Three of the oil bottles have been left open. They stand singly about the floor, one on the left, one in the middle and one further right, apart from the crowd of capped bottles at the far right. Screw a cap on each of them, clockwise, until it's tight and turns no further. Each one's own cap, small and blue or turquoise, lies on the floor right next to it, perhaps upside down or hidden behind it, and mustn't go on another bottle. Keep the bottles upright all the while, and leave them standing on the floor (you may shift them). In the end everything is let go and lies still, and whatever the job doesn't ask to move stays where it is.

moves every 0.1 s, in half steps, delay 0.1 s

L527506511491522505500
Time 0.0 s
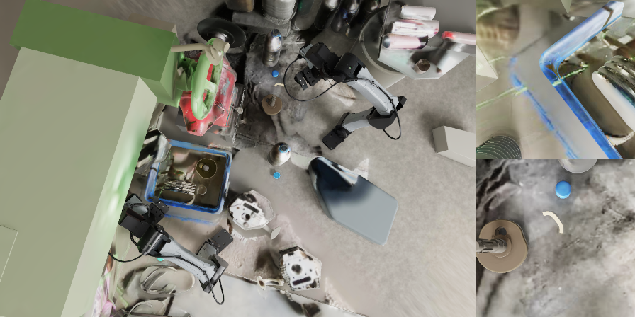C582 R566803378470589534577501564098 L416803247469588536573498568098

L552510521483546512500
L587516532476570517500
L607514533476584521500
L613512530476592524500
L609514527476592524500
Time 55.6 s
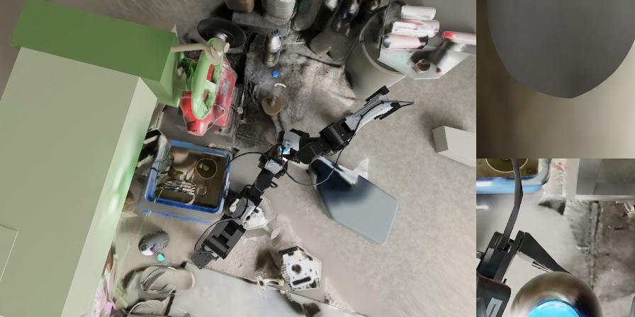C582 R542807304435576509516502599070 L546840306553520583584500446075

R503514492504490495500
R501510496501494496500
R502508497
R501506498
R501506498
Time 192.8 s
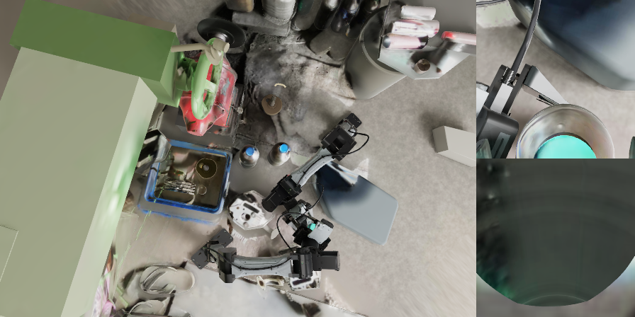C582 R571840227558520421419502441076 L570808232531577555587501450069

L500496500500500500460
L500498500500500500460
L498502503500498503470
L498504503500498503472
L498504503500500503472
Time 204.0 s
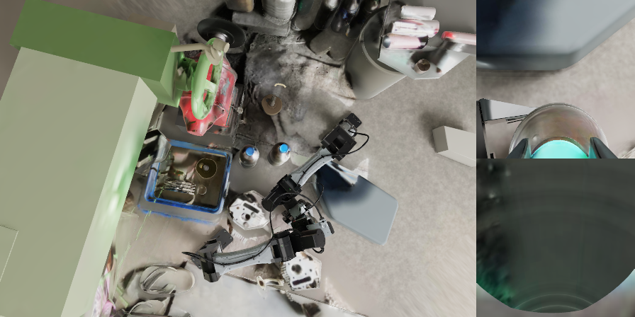C582 R571840227558519421419502441076 L572809231558578522539498408030

L496496492506522499490
L496498492506520499490
L496498492506520499490
L496498492506520499490
L496498492506520499490
L496496492506520499490
L496498492506518499490
L496498492506518499490
L495498493506518499490
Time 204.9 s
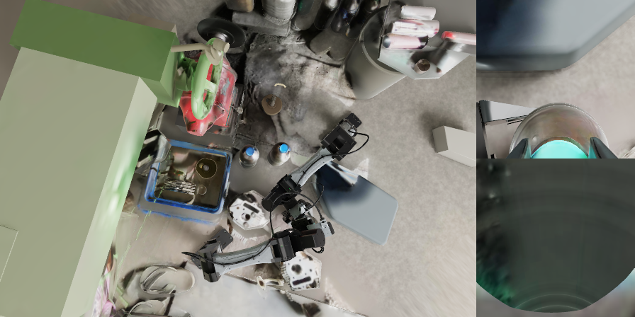C582 R571840227558519421419502441076 L572809231558578522537498407029

L495498493506518499490
L495498493506518499490
L496498492506518499490
L495498493506518499490
L495498493506518499490
L497498495503516500490
L497498495503516500490
L498498493504516501490
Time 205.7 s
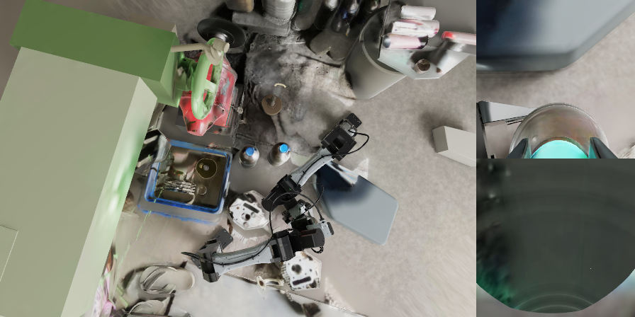C582 R571840227558519421419502441076 L572809231559578521536498407029

L497498495504516501490
L497496495506514499490
L497496495506514499490
L497498495504514501535
L497498495504514501535
L497498495503512500527
L497496498
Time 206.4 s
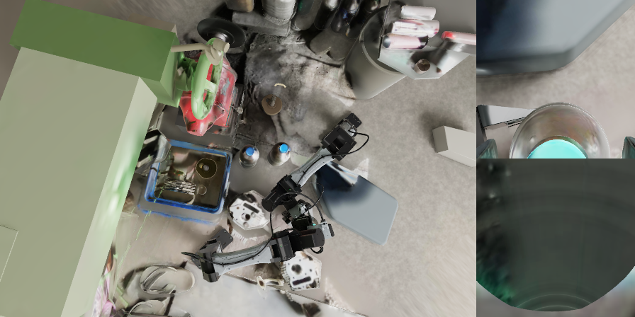C582 R571840227558520421419502441076 L572809230559578520530501405063

L496498499
L494496501
L494498501495496496500
L494496501495496496500
L494498501495496496500
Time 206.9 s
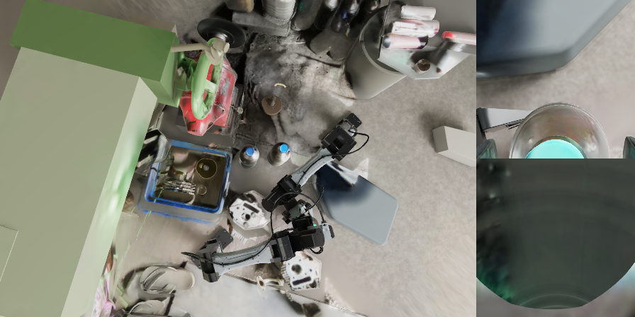C582 R571840227558520421419502441076 L572809230560578519527502404063

L493500502496496499500
L477484497496496499500
L462470493494496501500
L450454489496496499500
L449436488497496490500
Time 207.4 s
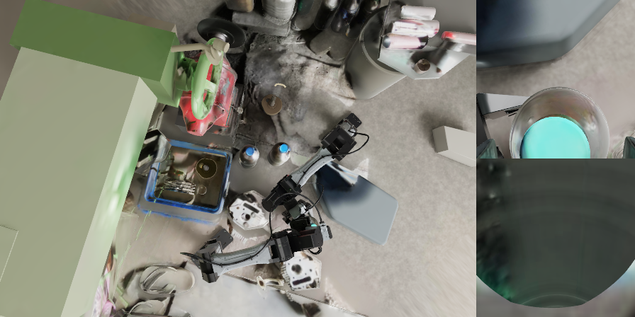C582 R571840227558520421419502441076 L569809229557580518527502404063

L451440487499494489500
L453452489497494490500
L462468490496494492500
L468478493497496495500
L477488494495496496500
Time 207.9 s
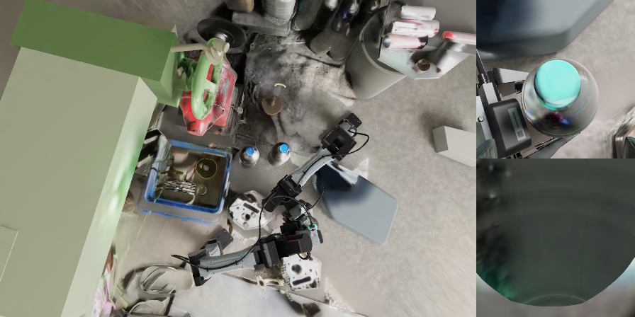C582 R571840227558520421419502441076 L560800227560578519527502404063

L485498496496496499500
L491504498494496501500
L494506498494496501500
R499500502500500500524 L494506498494496501500
R499500502500500500524 L494508498493496502500
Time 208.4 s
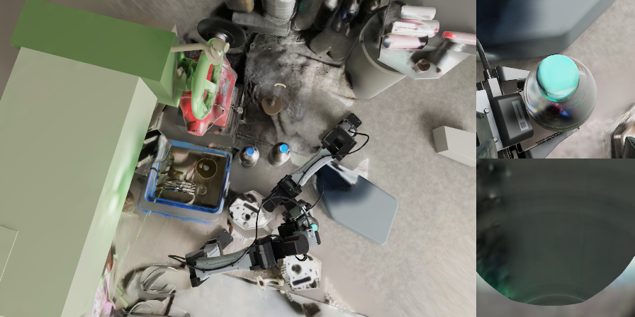C582 R571840227558520421419502441077 L558798226561577519527502404063

R500500500500502500520 L494506498493496502500
L494506498494496501500
L496506499494494501500
R500504503 L496506499494494501500
R499506504 L496504499494494501500
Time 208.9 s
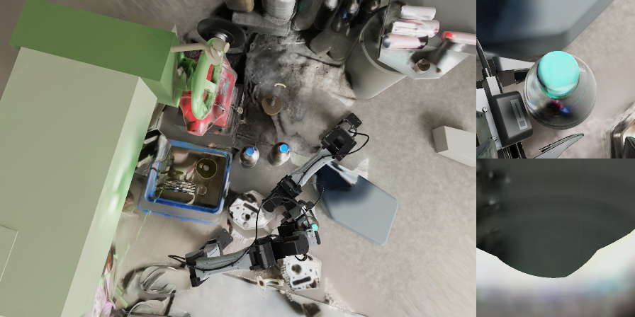C582 R571840227558518421419502441097 L558798226561577519527502404063

R499506504 L496506499494494501500
R499504504 L496506499494494501500
R500506503 L496506499494494501500
R491496528503500502500 L496506499494494501500
R484486553503498502500 L496506499494494501500
R456458559490498515500 L496504499494496501500
R428448563482502524500 L496504499
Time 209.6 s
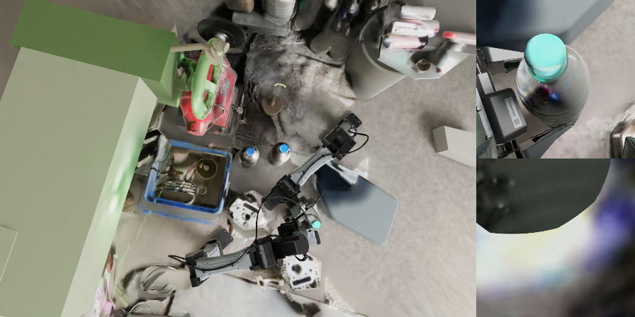C582 R573838232562520424421517441098 L558798226561577519528502404063

R422450551475502531500 L496504499
R431456540472500536500 L496504499
R449468529474498533500 L496504499
R456478524479500530500 L497504500
R466490517483500525500 L497504500
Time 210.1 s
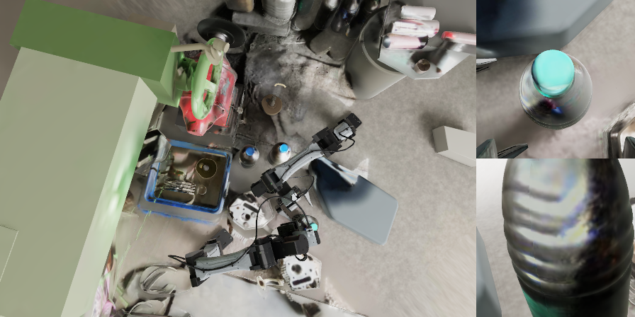C582 R563829241561518423420513441098 L558799226561577518528501404063

R476494511490500520500 L497504500
R481500508493500515500 L496504502
R484502508497502510500 L497504500
R485504509499502507500 L497502500
R485504509501502506500
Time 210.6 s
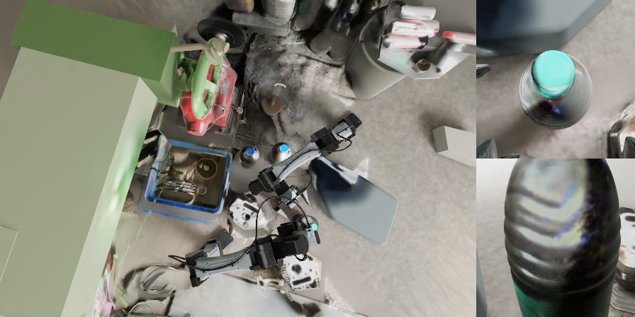C582 R561827242560518422420504440098 L558799226561577518528500404063

R487504510
R485504509
R485504509
R487504510
R487504510
R487504510
R485504509
R485504509
R488502509
R489502507
R489502507
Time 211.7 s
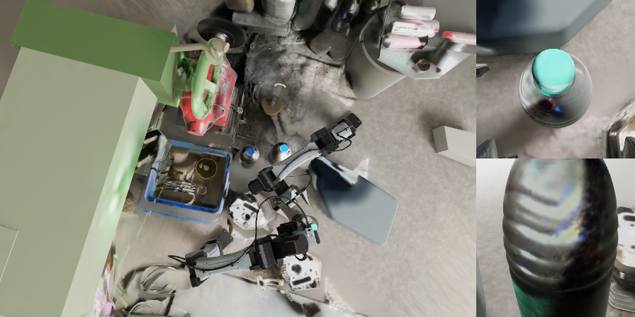C582 R561827242559518422420504440098 L558799226561577518529500404063

R489504507
R489502507
R489504507
R489504507
R489504507
R489502507
R489502507
R491504505
R493504505
R493504505
R493504505
R493504505
R493504505
R493504505
R495504503
R498502503
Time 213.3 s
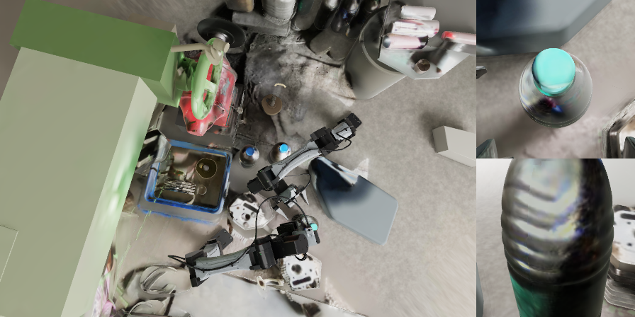C582 R560827243559519421420502441098 L558799226561577518529500404063

hold
hold
hold
hold
hold
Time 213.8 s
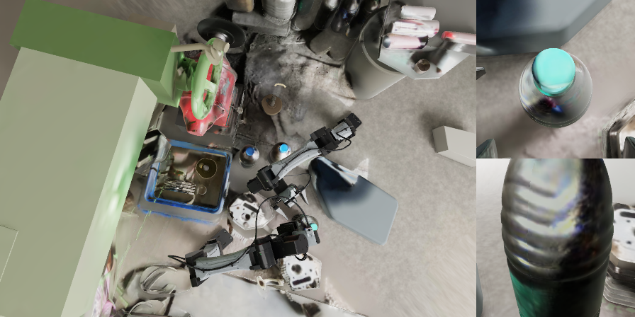C582 R560828243559520421420502440098 L558799226561577518529500404063

done
